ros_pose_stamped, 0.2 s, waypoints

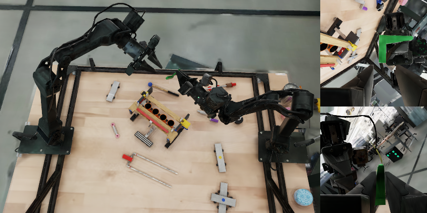R 216 -43 250, 74 66 10, 51 -46 -73, 8. L 221 42 272, -41 -79 -46, 34 -60 72, 24. Camera -305 29 1070, 42 0 -91, 3 -100 2
right_pose: {position: {x: 0.2157, y: -0.0433, z: 0.2504}, orientation: {x: -0.670, y: 0.031, z: -0.530, w: 0.519}}
right_gripper: {position: 0.0085}
left_pose: {position: {x: 0.2205, y: 0.0421, z: 0.2716}, orientation: {x: 0.854, y: 0.058, z: -0.270, w: 0.442}}
left_gripper: {position: 0.0238}

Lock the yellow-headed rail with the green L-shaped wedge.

right_pose: {position: {x: 0.2166, y: -0.0435, z: 0.2508}, orientation: {x: -0.673, y: 0.027, z: -0.528, w: 0.517}}
right_gripper: {position: 0.0000}
left_pose: {position: {x: 0.2159, y: 0.0319, z: 0.2666}, orientation: {x: 0.852, y: 0.052, z: -0.269, w: 0.446}}
left_gripper: {position: 0.0237}
